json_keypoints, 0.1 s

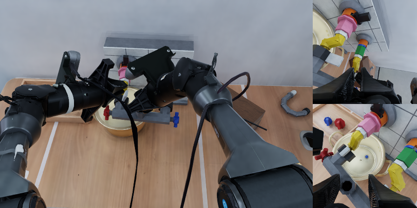R 315 15 182, 42 46 -78, 68 -73 -7, 42. L 316 75 221, 68 -58 -45, 25 -39 89, 12. Camera -133 -41 702, 64 4 -77, 6 -100 0
{"right": {"points": [264.8, -39.5, 276.2, 294.1, 38.1, 184.1, 335.9, -7.2, 180.0]}, "left": {"points": [234.3, 145.2, 274.7, 319.5, 68.9, 235.1, 311.6, 81.4, 206.8]}}

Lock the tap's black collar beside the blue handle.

{"right": {"points": [252.3, -46.4, 296.1, 291.4, 28.5, 206.5, 317.4, -18.9, 195.3]}, "left": {"points": [203.1, 137.4, 233.0, 302.1, 79.1, 190.8, 276.9, 85.7, 150.2]}}
